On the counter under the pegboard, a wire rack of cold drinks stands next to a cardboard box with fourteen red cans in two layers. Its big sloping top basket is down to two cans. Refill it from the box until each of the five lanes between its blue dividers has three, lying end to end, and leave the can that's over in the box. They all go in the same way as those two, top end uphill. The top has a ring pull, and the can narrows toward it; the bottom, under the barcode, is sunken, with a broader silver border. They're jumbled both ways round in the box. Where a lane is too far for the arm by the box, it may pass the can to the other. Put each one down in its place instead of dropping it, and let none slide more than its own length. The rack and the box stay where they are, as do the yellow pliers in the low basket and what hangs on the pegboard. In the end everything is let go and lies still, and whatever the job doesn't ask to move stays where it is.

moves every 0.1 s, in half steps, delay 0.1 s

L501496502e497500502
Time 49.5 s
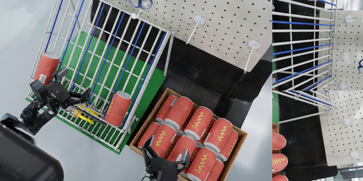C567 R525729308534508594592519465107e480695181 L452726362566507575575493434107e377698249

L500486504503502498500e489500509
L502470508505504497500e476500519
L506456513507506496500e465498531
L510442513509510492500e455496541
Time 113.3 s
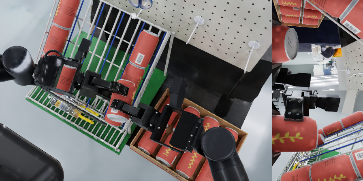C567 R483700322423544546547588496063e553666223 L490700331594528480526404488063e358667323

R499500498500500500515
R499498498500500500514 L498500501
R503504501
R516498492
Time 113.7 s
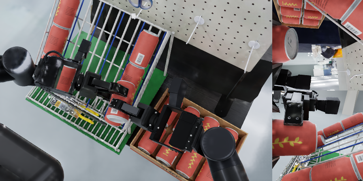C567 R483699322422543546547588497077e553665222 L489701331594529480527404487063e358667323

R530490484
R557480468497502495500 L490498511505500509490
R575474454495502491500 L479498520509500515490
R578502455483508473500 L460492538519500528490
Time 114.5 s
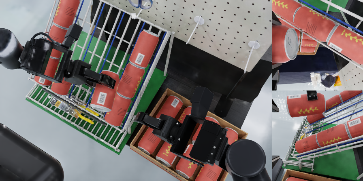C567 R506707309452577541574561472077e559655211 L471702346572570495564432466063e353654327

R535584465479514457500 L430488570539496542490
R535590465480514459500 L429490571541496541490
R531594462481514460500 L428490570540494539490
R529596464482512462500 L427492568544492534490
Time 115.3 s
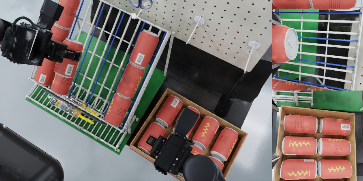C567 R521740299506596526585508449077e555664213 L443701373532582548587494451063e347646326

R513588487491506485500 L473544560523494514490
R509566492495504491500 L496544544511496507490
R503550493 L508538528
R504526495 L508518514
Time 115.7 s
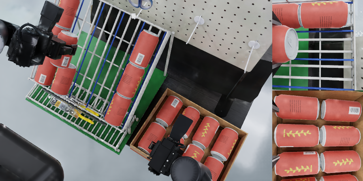C567 R523753299513596523584501446077e551669216 L441709383526578556588504453063e348648326

R502512492 L501506506
R500506493
R500506493
R499506494
R499506494
R500504496
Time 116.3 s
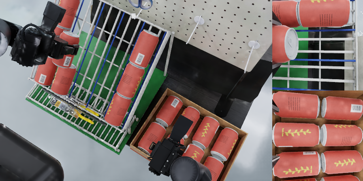C567 R523754299513597522584501446077e551670216 L441710383526578557588504454063e349649327

hold
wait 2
R503516501500500500493 L504512507
R505532504500500500493 L508524514502502499490
R504552507497500499494 L510538520
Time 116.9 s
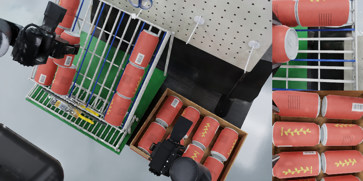C567 R524758299514596522584501446072e550671217 L442712385527578557588504453063e351651327

R505562509 L512546523
R504560507 L512544523
R506554506 L510538520
R504538507 L507526515
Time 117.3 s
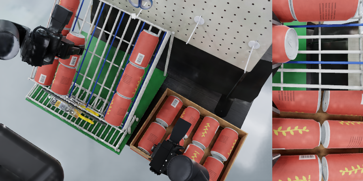C567 R525769301514597522584500446071e547674221 L444720390527578557588504453063e355654328

R503528505 L505518509
R501514502 L503510505
R500504500 L501504502
hold
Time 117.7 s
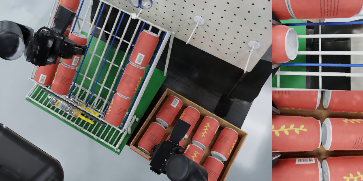C567 R525773301514597521584500446071e545676222 L445723391527578557588504453063e356656329

hold
R500498500501500502460 L500500500500500500514
R500498500501500502460 L500500500500500500508
R501498502500500500460 L495492491500500500506
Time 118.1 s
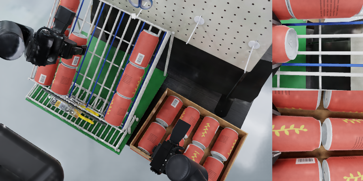C567 R525773301514597522584500446063e545676222 L445722391527577557588504453071e356655328

R501498502500500500460 L490484480
R501478502500500500460 L478464464
R501460502 L471450448
R505420511 L482444436495502491500
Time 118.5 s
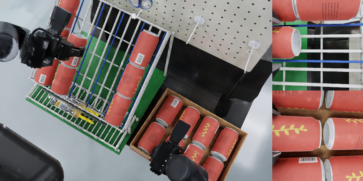C567 R524770300513597520584499446063e547674221 L442716384527577557588504453071e351652326

R509388518 L498448427489504481500
R506372525508500502490 L514460426482506471500
R501370525509498504490 L525470429478506464500
R479382527518492515490 L531480432476504461500
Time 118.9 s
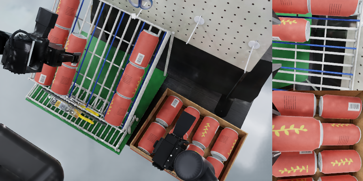C567 R524748301511597521584502446063e552668217 L446706370546576547585479451071e342645322

R462390534527488526490 L537486433475506459500
R450408533531484532490 L538490432473506460500
R445420536534482538490 L540488434473504463500
R438428533532482541490 L540488431473502463500
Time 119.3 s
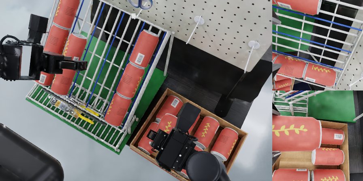C567 R514729308485590541586532460063e556662212 L455702358569565532571446455071e338643319

R434430530528482542490 L542488430472502461500
R433428531524482544490 L543490427470502462500
R434428533521482546490 L544490429468502463500
R436430537516482546490 L543488427469502465500
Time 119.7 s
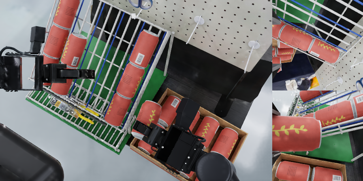C567 R499716313452572550573564479063e557660212 L465698345586546520550420468071e338646317

R434426538516480546490 L541488433472500465500
R444434534514482538490 L536492441475500471500
R455444530511486533490 L529496447478500476500
R467456522507490524490 L519496463485500483500
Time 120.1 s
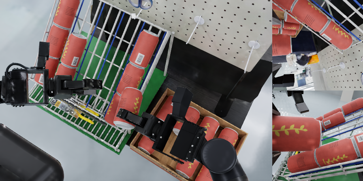C567 R486704318427550547553584493063e555663218 L472695334595528514531406483071e339652316

R478468518505494516490 L514500473489502490500
R490480511503498510490e492510510 L506500487494502494500
R497488507 L500502493
R500492504 L498504497
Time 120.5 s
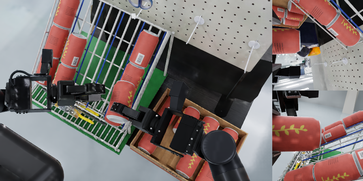C567 R484701320423544546547588496063e554664221 L474695331596524512525404486071e340655316

R500492504 L500504496
R500492504 L500504496
R499492503 L498504497
R499494503
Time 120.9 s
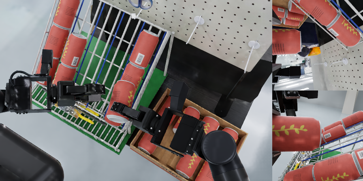C567 R484700320423543546547588496063e554665221 L474695331596524512525404487071e340655316

hold
hold
hold
hold
L517506501499500503517
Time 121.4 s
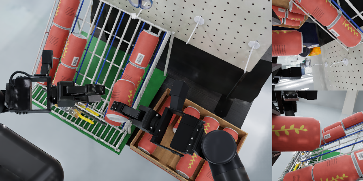C567 R484700320423543546547588496063e554665221 L475696331596525512526404487073e342657316

L537512503499500503517
L560514506500502500513
L568516508
L559510509
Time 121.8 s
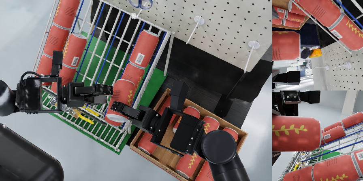C567 R484700320423543546547588496063e554665221 L484699331596526511527405488087e347663317

L544506506
L524502504
L508500502
hold
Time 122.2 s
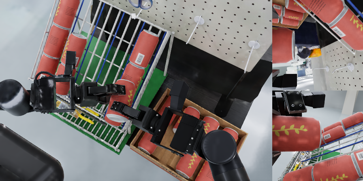C567 R484700320423543546547588496063e554665221 L489700332596526511527404488087e353668318

hold
hold
L503496501500500500460
L504494500500500500460
L504496500500500500460
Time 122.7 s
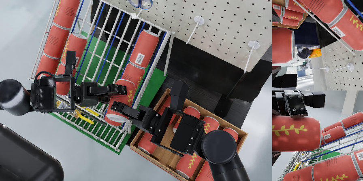C567 R484700320423543547547588496063e554665221 L489699332596526511527405487063e353668318

L502498499500500500460
L502498499500500500460
L502498499500500500460
R499500498500500500515
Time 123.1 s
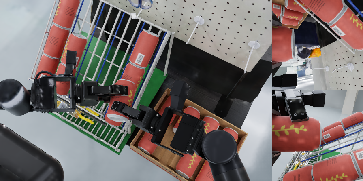C567 R484700320423543547547588496063e554665221 L489699332596526511527405487063e353669318

R499500498500500500515 L500498500
R499500498500498500514
R504506500
R515502493
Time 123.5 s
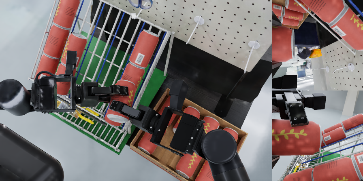C567 R483699320422542546546589497077e554664221 L490700332596526511527405488063e353669318

R522494487
R544482476 L494496513506498506490
R559474466499502498500 L486494523509496511490
R572496461493506488500 L472482547520492521490
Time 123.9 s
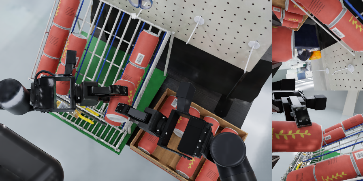C567 R491695316422543546546588496077e556661217 L488700334594530513532406486063e352666319

R573520458486508481500 L462476565527490533490
R563546462481510476500 L455468581532490537490
R556562466479512473500 L455464584534490538490
R541574471478512471500 L451466586536490537490
